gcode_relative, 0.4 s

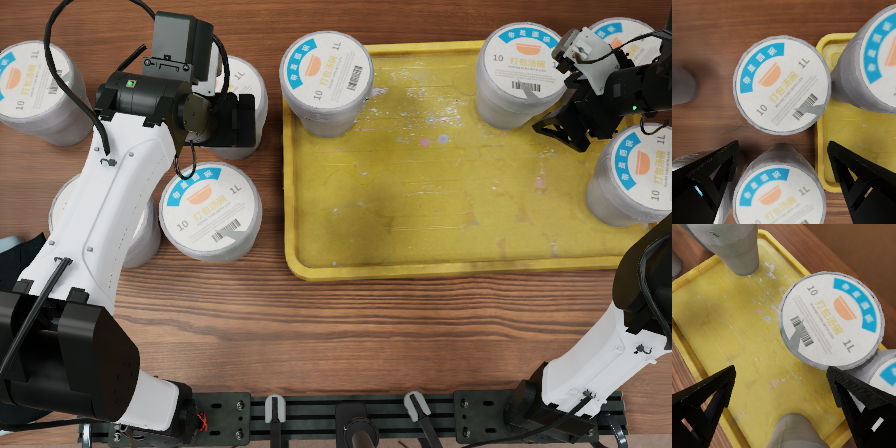R 419 -294 179, 31 48 -82, 80 -60 -5, 94. L 392 191 184, 40 0 -92, -1 -100 0, 93. Camera 19 16 897, 30 1 -95, -1 -100 -1

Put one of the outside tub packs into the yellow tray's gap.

T2 G91 G1 X-0.5 Y4.5 Z-9.6 A-0.1 B0.6 C0.4 S93.3
